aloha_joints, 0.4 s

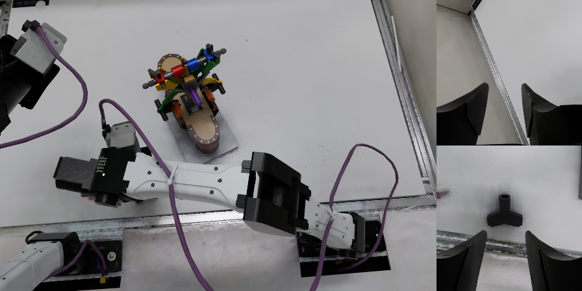R joints 76 132 119 -67 22 64, 147 146 74, 40 6 -91, 18 -98 1, 50. L joints -2 67 65 -34 -5 45, 344 333 253, 81 6 -58, -38 -69 -61, 44. Camera -30 -28 804, 33 -1 -94, -7 -100 -1
[-0.032, 1.167, 1.140, -0.598, -0.094, 0.788, 0.51, 1.326, 2.299, 2.072, -1.178, 0.384, 1.114, 0.58]

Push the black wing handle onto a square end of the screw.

[-0.032, 1.167, 1.137, -0.584, -0.096, 0.787, 0.51, 1.294, 2.340, 1.998, -1.044, 0.375, 1.084, 0.60]
